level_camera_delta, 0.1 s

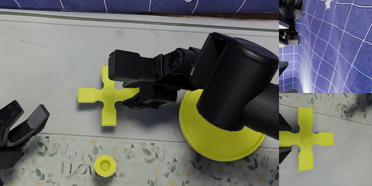R -17 773 201, -54 84 -1, -1 0 100, 30. L -189 647 137, 67 -39 63, -43 -90 -10, 58. Camera 840, 0 97 25, 100 0 0

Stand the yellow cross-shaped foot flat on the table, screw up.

R501512499500499496470 L500500500500500500501
